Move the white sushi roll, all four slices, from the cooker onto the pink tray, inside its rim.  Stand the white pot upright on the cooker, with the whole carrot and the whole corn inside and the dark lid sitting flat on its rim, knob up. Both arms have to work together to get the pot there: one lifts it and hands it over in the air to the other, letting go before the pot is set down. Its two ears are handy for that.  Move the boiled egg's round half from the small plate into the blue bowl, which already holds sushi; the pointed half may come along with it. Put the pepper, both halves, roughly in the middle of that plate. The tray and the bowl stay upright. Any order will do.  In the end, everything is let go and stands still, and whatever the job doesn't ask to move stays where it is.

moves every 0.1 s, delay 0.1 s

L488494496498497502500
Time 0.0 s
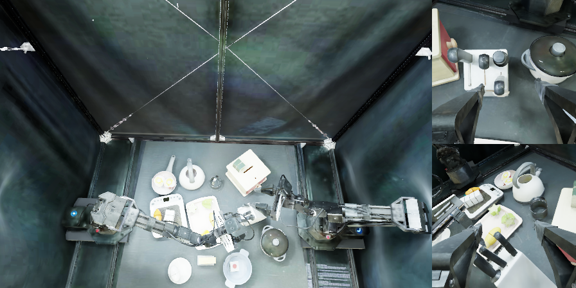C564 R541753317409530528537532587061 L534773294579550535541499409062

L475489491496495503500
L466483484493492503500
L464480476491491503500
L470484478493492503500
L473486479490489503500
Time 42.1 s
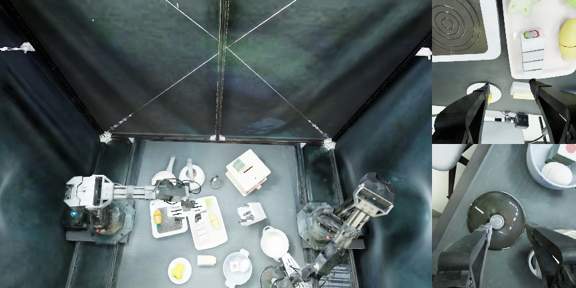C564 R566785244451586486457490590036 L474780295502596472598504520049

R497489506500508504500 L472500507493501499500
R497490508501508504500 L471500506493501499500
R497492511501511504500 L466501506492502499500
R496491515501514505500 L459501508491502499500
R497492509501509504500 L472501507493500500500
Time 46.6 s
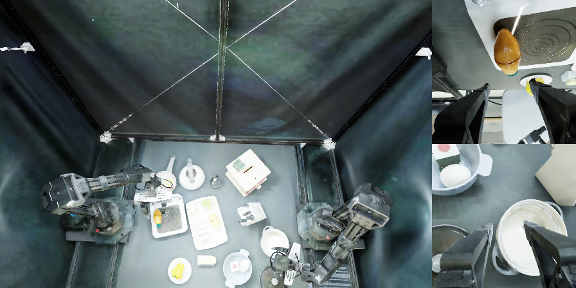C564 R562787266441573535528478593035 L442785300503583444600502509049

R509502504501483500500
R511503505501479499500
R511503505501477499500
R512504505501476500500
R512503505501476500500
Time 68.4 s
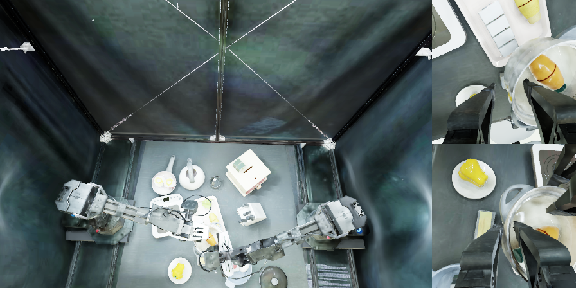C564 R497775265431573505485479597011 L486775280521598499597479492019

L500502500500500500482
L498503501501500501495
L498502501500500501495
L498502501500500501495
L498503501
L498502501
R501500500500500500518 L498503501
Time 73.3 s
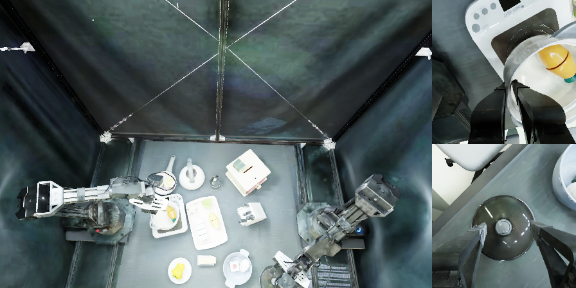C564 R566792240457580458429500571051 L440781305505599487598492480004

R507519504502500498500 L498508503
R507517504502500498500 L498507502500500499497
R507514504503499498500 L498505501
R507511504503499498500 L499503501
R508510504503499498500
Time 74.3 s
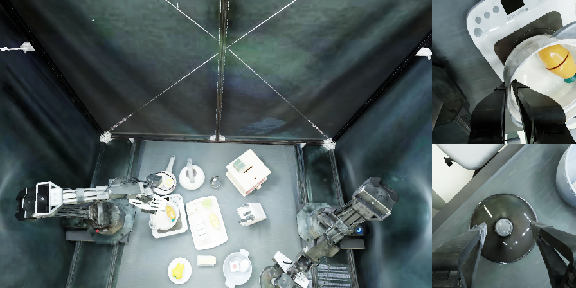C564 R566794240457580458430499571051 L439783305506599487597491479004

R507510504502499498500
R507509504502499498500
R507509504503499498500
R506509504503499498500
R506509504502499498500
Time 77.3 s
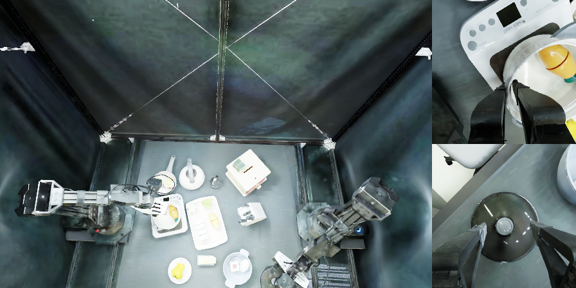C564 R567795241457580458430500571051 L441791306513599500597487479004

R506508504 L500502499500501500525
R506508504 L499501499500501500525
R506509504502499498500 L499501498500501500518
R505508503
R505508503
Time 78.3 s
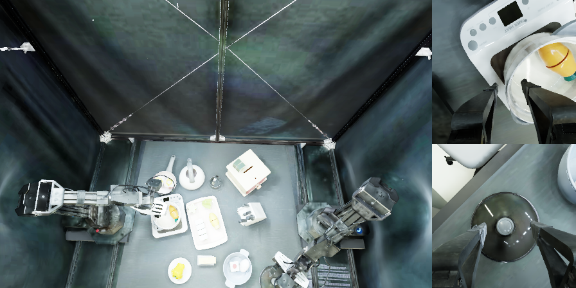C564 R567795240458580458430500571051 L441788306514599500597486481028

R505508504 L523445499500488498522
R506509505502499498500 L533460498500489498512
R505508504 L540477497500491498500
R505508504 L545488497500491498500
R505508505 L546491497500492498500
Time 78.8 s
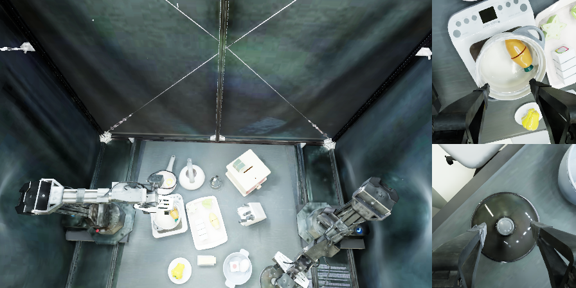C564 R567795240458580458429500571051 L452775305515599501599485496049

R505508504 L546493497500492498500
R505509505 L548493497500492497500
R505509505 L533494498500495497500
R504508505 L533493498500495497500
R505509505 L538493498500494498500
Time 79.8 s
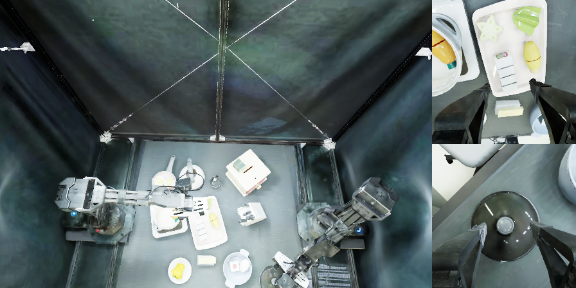C564 R567795241458581458429500570051 L487774302516599504596484521049

R504507503 L546498497500491497500
R505508504 L544500497500491497500
R505508503 L536511497500490497500
R505507503 L527518497500491497500
R505507503 L521518498500492497500
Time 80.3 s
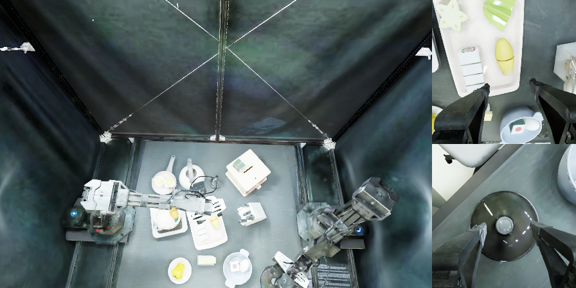C564 R567795241458581459429499571051 L502779301515599506593483533049

R505508503 L517513499500494497500
R505507502 L512509500500495497500
R505507503 L507506500500497497500
R505508503 L504504500500497498500
R505508503 L501504500
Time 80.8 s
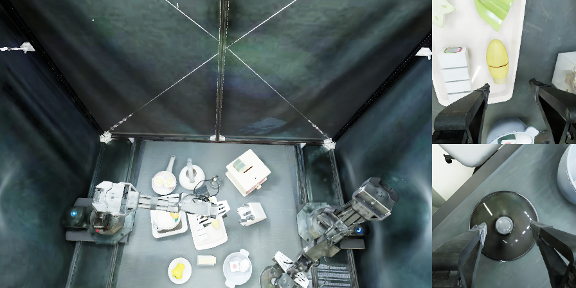C564 R567795241458581459429499571051 L506788301516598507589482541049

R505507502 L500504500
R505508503 L500504500500498499500
R505507503 L499504500
R505507503 L499503499
R505508503 L500501499
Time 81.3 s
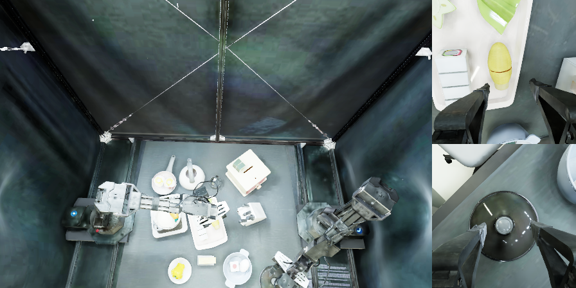C564 R567795241458581459429499571051 L505792301515599507589483543049

R505508503 L501498499
R505508503 L501496500
R505508503 L500495500
R505508503 L501494500
R505507503 L501495500
R505507502 L501494499
R505508503 L501494500
R505508503 L502494499
R505508503 L501494500
R505508503 L502494500
R505507502 L501494500
R505507502 L501495500
R505508503 L501494500
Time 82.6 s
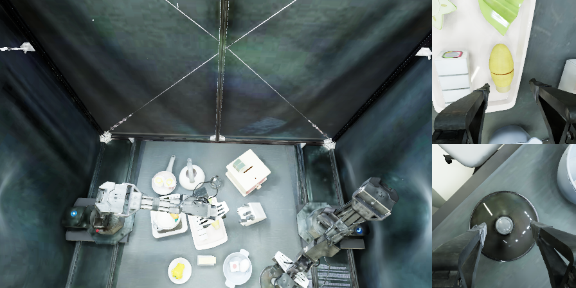C564 R567795241458581459429499571051 L505793301515599508589483543049

R505508503 L501494500
R505507502 L501495501
R505508503 L501494500
R505508503 L501495500
R505508503 L502494500
R505508503 L501494500
R505507502 L501495500
R505507503 L501495500
R505506502 L502495499
R504506503 L501495500
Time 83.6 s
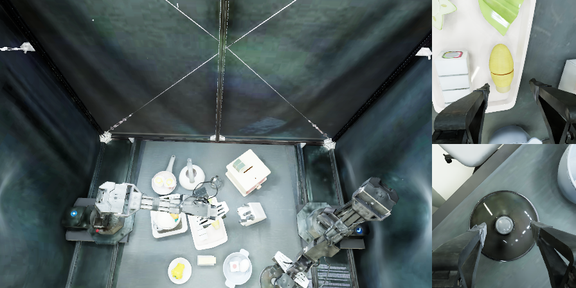C564 R567795241458581459430499571052 L505793301516598508589483543049

R504506502 L502495500
R504506502 L501496500
R504506502 L501505498500499500500
R505506503 L502514496500498501500
R504514500500499499500 L501524497
R503522497500498500500 L500529497
R504528498 L500529499
R503528501 L499529500
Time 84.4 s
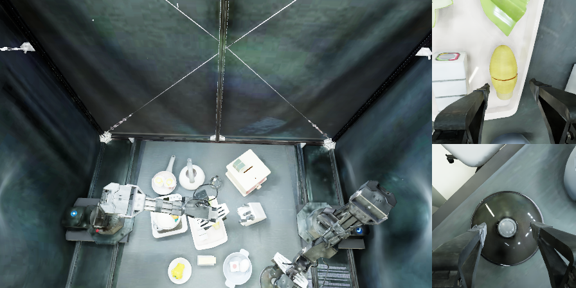C564 R567799239459580457428500569052 L506799300515599508588483545049

R504520504 L498520500
R505512504 L499511500
R505507504 L499505500
R506507504 L499504500
R506507504501500499495 L499503500500500500495
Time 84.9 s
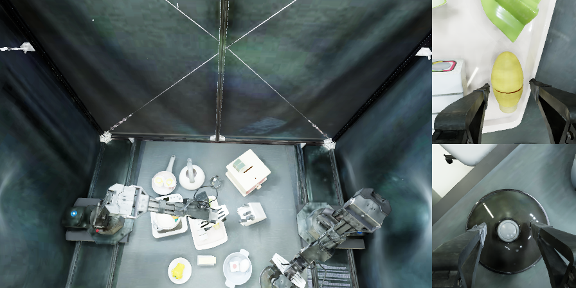C564 R567803239458580457429500570052 L506805300515599508588483545049

R506507504501500499495 L499504500500500501495
R506506504502499498490 L500502500500500500490
R506506504502499498490 L499503500500500501490
R506506505502500498490 L499503500500500501490
R505505504501500499490 L499502500500500501490
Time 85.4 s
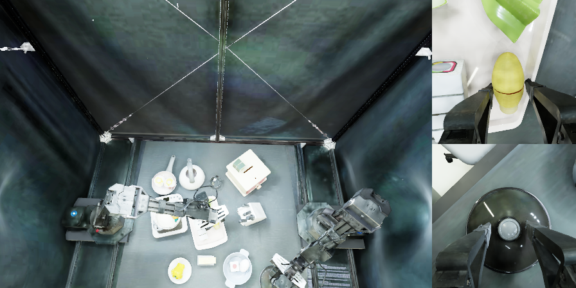C564 R567804239458580457429500570037 L506805300515598508588483545034

R505505504501500499490 L499502500500500501490
R505505504502499499490 L500503500500500501490
R505505504502499499490 L500502500500500500490
R506506504502499499490 L500502500500500501490
R505505503501500499495 L500501500500500500495
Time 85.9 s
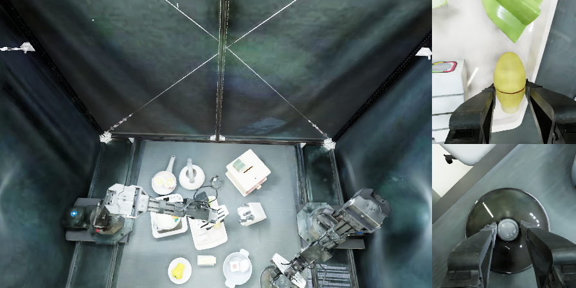C564 R567804239458580457429500570026 L506805300515599508588483545030

R505504503501499499495 L500502500500500500495
R503489502501499499495 L502486500500500501495
R500473499500500500505 L505469500499499500505
R496453499 L506447500498498500500
R493442501 L507431500498497500500
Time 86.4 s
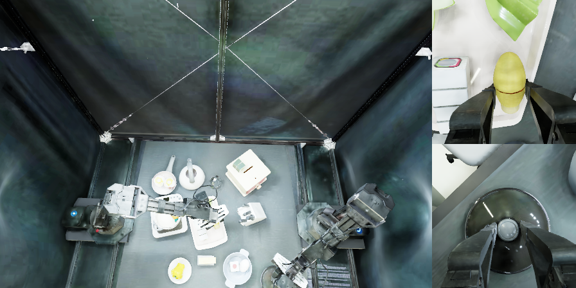C564 R567798239459580457428501569026 L505801300513599508588485546030

R480443511501505500500 L497428501498497501500
R468449519501510500500 L488430502498497502500
R462466523500513500500 L477449501498497502500
R462479522500513500500 L468467503498497502500
R463486520500512500500 L462482503498497503500
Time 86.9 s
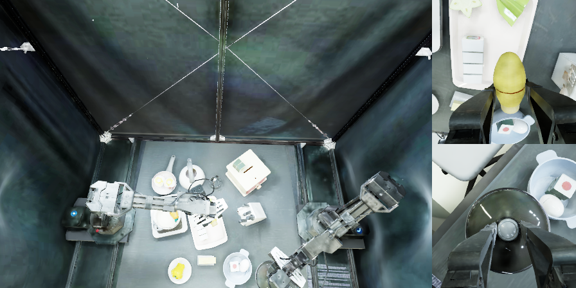C564 R557778244454580462436500577026 L500776299509599506586490549030

R473493515500509500500 L470491503499498503500
R471493515500509500500 L469495504499497502500
R467494517500510500500 L464497504498497502500
R462493521500512500500 L459498505498497502500
R472495516500508500500 L471499504499497501500
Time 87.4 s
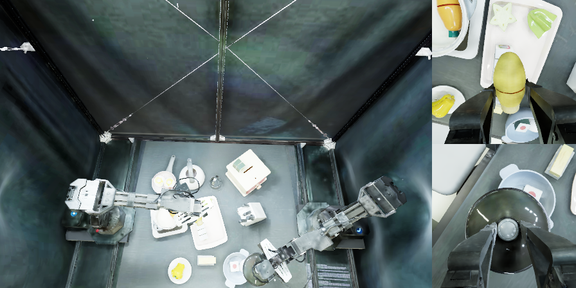C564 R542774252448580470450500586026 L483772299505600504586494552030

R472494516500508500500 L471499504499497501500
R468493517500510500500 L466499504499497502500
R462492522500512500500 L460499504498497503500
R472495517500509500500 L470500504498497502500
R478496514500507500500 L470502503499497503500
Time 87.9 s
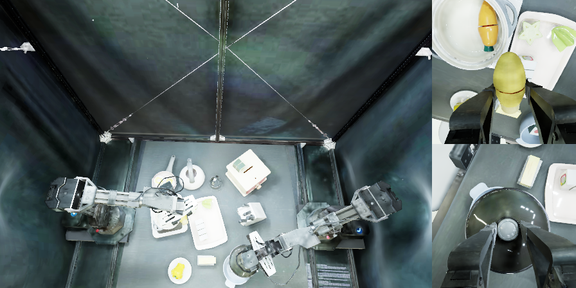C564 R530771260444580477462499592026 L469771299503600502584496554030

R481496511500506500500 L469504502499497503500
R481495511500506500500 L469505503499497503500
R483496511500505500500 L473504503499497503500
R486496507499504500500 L479504503499497503500
R491498505499503500500 L485508503499498502500
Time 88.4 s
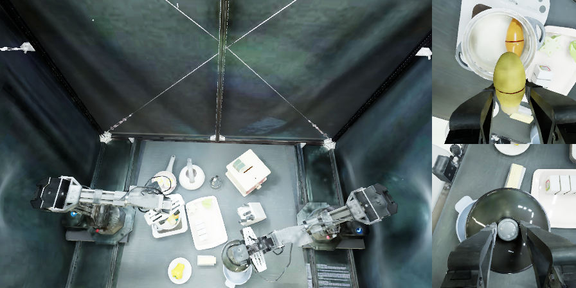C564 R524770263443580481468499595026 L457771299501600502583498555030

R495499503 L490511503499498502500
R497499502 L492512502499498502500
R497499502 L494511502499498502500
R497499502 L494510502
R497498501 L494510502499498502500
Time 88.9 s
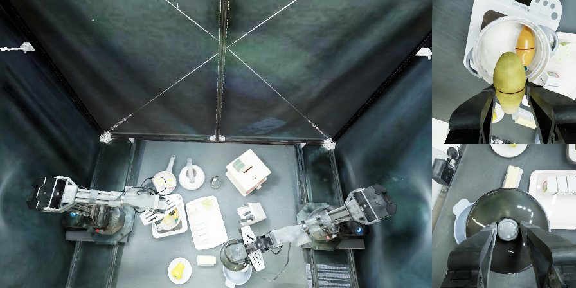C564 R523770264443580481468499595026 L454774299500600501583499556030

R497498501 L494510503499498503500
R497499502 L496509503
R497499501 L498506503
R497499502 L499505502
R497498502 L499504502
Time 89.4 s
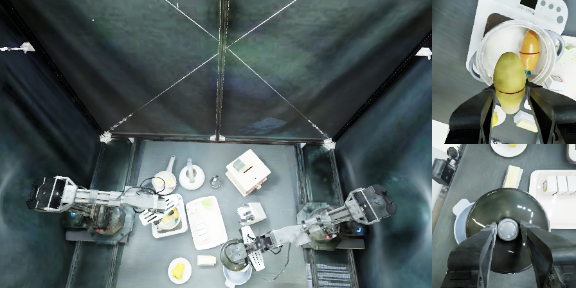C564 R523770264443580481469500595026 L452776299500600500582500557030

R497499502 L499504502
R497498501 L499504502
R497499502 L499504502
R497499501 L499504502
R497499501 L500503502
R497499502 L499504502
R497499501 L500503502
R497498502 L499504502
R497499502 L500503502
R497499502 L500504502
R497498502 L499504502
R497499502 L500504502
R497498501 L500503502
R497498501 L499504502
L500503502
L499504502
L499504502
L500504502
L500503502
L499504502
L500503502
L499504502
L499513504500500502500
L498523506
L498529506
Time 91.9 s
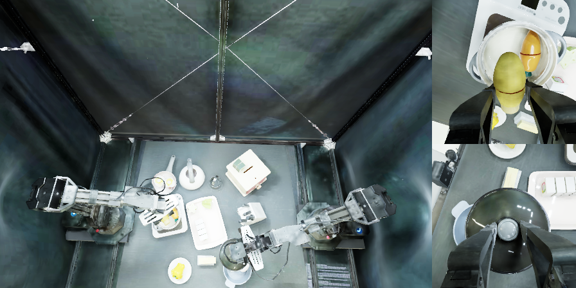C564 R522769264443580482469500595026 L452778300500600500582500557030

L497531505
L498530503
L498529503
L498520502
L498512503
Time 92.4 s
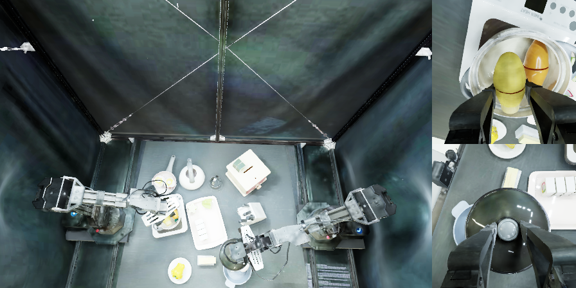C564 R522769264443580482469500595026 L452788300500600500582500557030

L498507502499500502514
L498506503500500502510
L498505503500500502505
L498505502
L498505502
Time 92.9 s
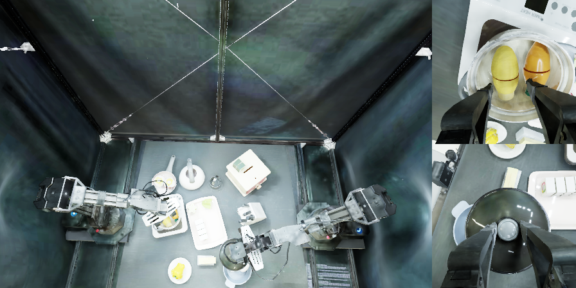C564 R522769264443580482469500595026 L452790300500600500583500556041

L498504502
R490500508500502500500 L501490502
R480499516500504500500 L505475503499499501500
R483498514501503500500 L506478502
R480497517501503501500 L505474505
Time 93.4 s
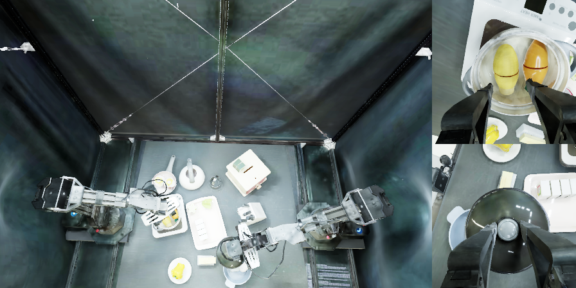C564 R519769267442580483473500596026 L452785300499600500583501556040

R475496519501504501500 L503468507
R469496524500505500500 L502462509
R467496526500506500500 L499468519
R466496525500506500500 L496474529
R466496524500506500500 L494479536
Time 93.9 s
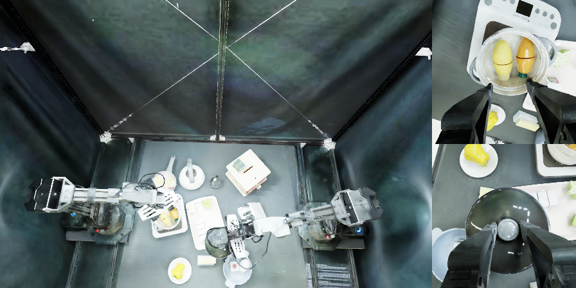C564 R506768276441580488480500598026 L451772304499600500583501556040

R465495524501506501500 L493483538
R465495523501505501500 L493486539
R465494523501505501500 L493487541500499500500
R464495522500506500500 L493488542
R463495522500506501500 L492488542
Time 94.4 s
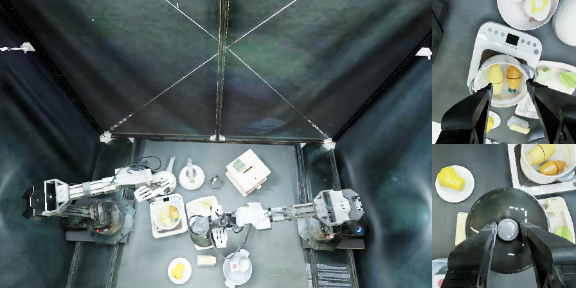C564 R489768287440580494490500599026 L447765322500600500583501556040

R463495521500506501500 L492489541
R465497520500506501500 L494491535
R468498519500506501500 L496493528
R473498516501505501500 L498495522
R478496513501504501500 L499496518
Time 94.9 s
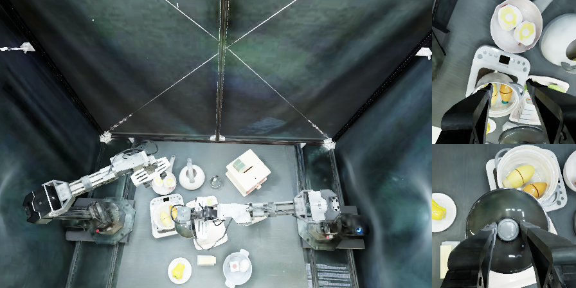C564 R475769294440580499498500600026 L443761333500600500583500556040

R485495509500503501500 L500497514
R488495507500502502500 L501499510
R490497507500502502500 L502500507
R491497506 L502500505
R492496506500502502500 L502500505
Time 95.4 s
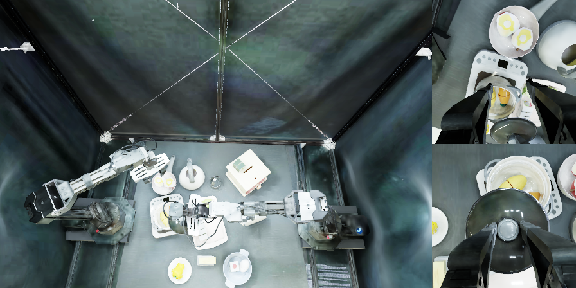C564 R469771298440580501502500600026 L443761336500600499583500556040

R492496506 L502500505
R492495505 L502500505
R493495505501502502500 L502500505
R495494505 L502500505
R498494504 L502500505
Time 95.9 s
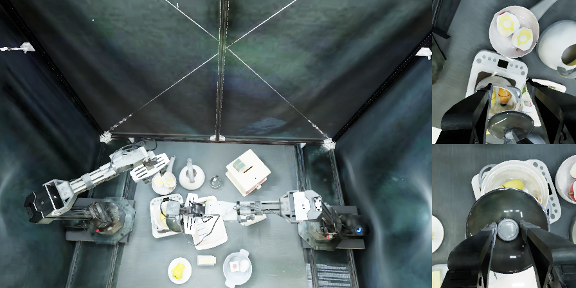C564 R466773299440580503505500600026 L443761336500600499583500556040

R498492501 L502500505
R499491502 L502500505
R499490501 L502500505
R500491501 L501500503
R500491502 L501499504
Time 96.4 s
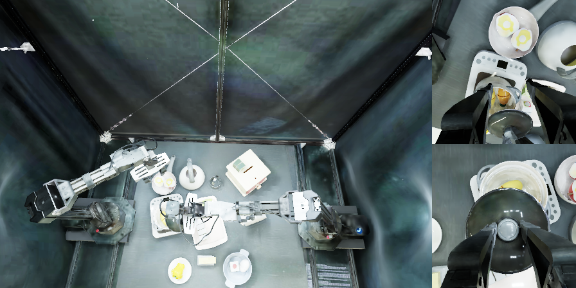C564 R466773300440580503505499600026 L443761337500600499583501556040

R500491502 L501500503
R500491501 L502500503
R500491502 L502500503
R499491502 L501500503
R500491502 L501500503
R500491502 L501500502
R500491501 L502500502
R500491501 L501500503
R500491501 L502500503
R500491502 L501500503
R500492502 L501500503
R500492501 L502500502
R500493500 L502500503
R499491500 L501500503
R500492501 L502500502
R500492500 L502500502
R500492500 L501500503
R500492500 L502500502
R500493500 L501501502
R500494500 L501500503
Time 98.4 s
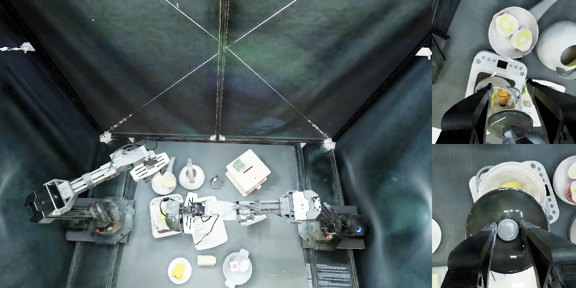C564 R466772300440580504505499600026 L443761337500600499583501556040

R500496500 L501501502
L501500502
L501500503
L501500502
R490500502 L502500502
R480498505 L501500503
R470504508 L501500503
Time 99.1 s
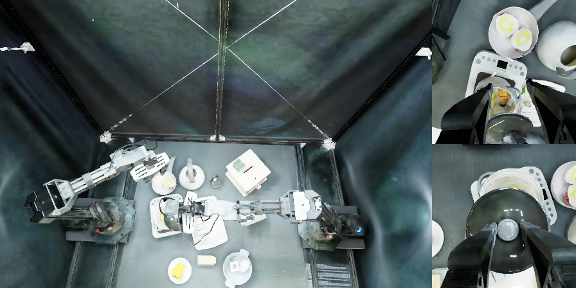C564 R462768300437578504505499600026 L443761337500600499583501556040

R465510510 L501500503
R470515507 L502500502
R477521505 L501501503
R488529501 L501500502
R497535500500499497500 L501500502
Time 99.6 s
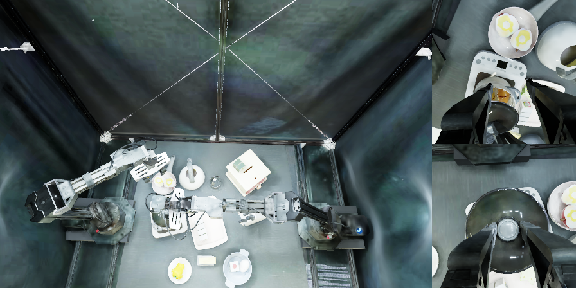C564 R452771304438578504506499600026 L443761337500600499583501556040

R500536500500499497500 L501500502
R502539500500499496500 L501500502
R503531500500499496500
R503524500500499497500
R503519500500499497516
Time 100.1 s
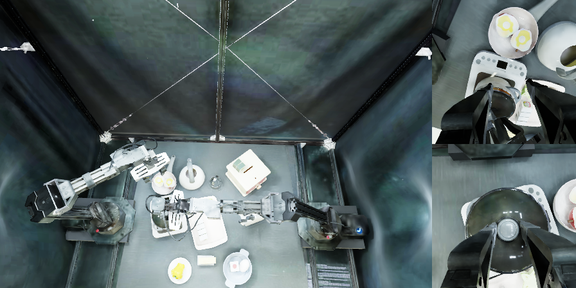C564 R451778304438578504506500600026 L443761337500600499583501556040

R503516500500499497516
R503516499500500497511
R503516500500500497500
R503516499500499497500
R503515499500500497500
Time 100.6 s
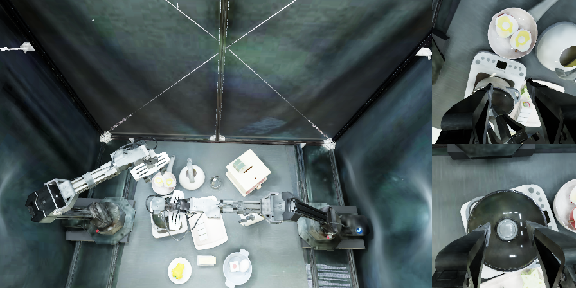C564 R451778304438578504505500600041 L443761338500600499582501557040

R503516500500500497500
R506506499500499497500
R510495499500499497500
R520480499500500497500
R528465498
R533469497
R532481497
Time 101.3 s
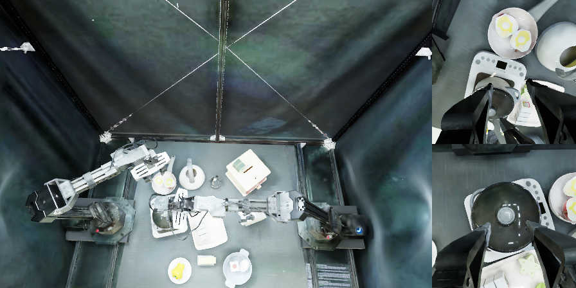C564 R458768303439579504506500600041 L443761338499600499582501557040

R528494497
R524497498
R518500498
R515502499
R513503498
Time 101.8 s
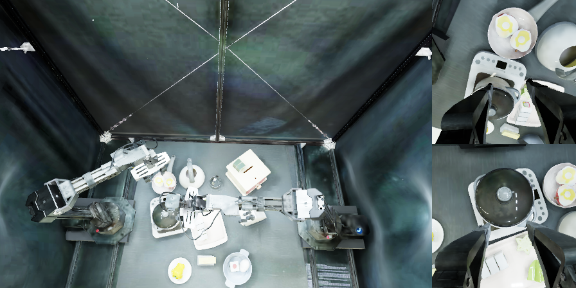C564 R467764303439579504505500600041 L443761338500600499582501557040

R512504499
R511504498
R511504499
R511504499
R509505498
